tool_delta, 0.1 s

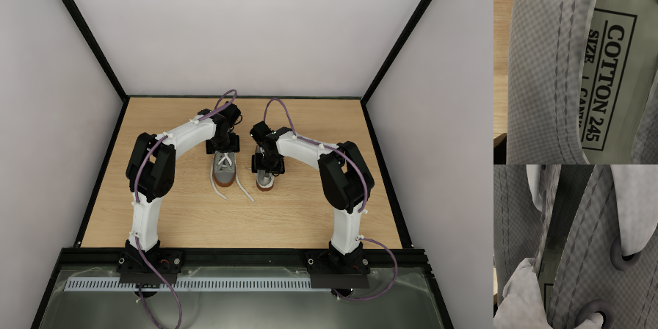R 82 813 452, -8 99 12, 100 8 1, 71. L -78 787 531, 5 97 24, 100 -7 4, 75. Camera 852, 1 86 51, 100 -1 0

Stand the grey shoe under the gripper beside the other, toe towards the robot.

R505479497512506493479 L493515518497498506475
